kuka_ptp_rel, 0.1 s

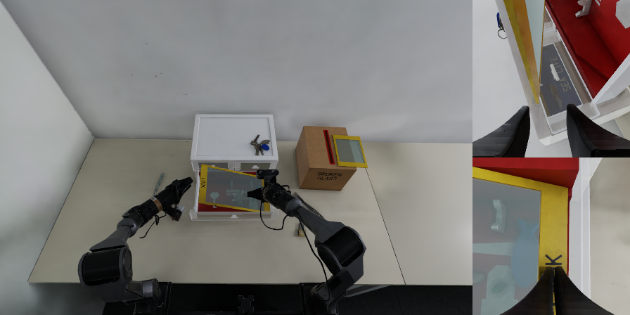R joints 34 98 -64 -24 39 48, 361 -121 133, 46 0 -89, 2 -100 1, 0. L joints 9 86 -32 68 -56 66, 355 182 220, 72 -66 -22, 0 32 -95, 29. Camera -100 12 1055, 57 -1 -82, 1 -100 2

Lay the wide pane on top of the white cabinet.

R: PTP_REL {A1 0.43, A2 0.28, A3 -0.39, A4 -0.45, A5 0.80, A6 0.54}
L: PTP_REL {A1 -2.38, A2 -1.46, A3 -0.97, A4 0.20, A5 3.52, A6 -1.75}
